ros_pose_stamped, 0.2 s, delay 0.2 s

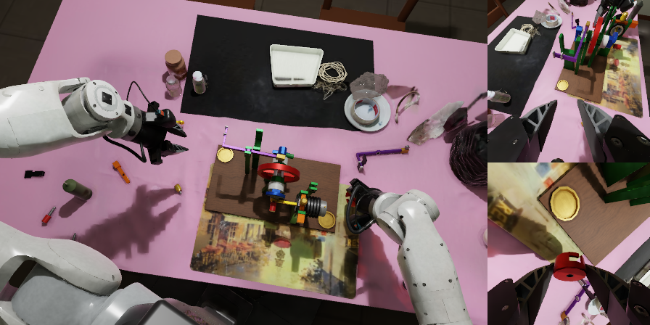R 494 -165 66, 27 25 -93, 28 90 32, 49. L 338 290 204, 34 -43 -84, -78 -63 0, 33. Camera 152 -5 960, 28 17 -95, 53 -85 0
right_pose: {position: {x: 0.4940, y: -0.1652, z: 0.0658}, orientation: {x: 0.164, y: 0.969, z: 0.148, w: 0.112}}
right_gripper: {position: 0.0492}
left_pose: {position: {x: 0.3381, y: 0.2902, z: 0.2043}, orientation: {x: 0.864, y: -0.414, z: 0.258, w: 0.123}}
left_gripper: {position: 0.0334}

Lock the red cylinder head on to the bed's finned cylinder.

right_pose: {position: {x: 0.4837, y: -0.1526, z: 0.1082}, orientation: {x: 0.210, y: 0.941, z: 0.261, w: 0.047}}
right_gripper: {position: 0.0067}
left_pose: {position: {x: 0.3382, y: 0.2901, z: 0.2044}, orientation: {x: 0.864, y: -0.414, z: 0.258, w: 0.122}}
left_gripper: {position: 0.0340}
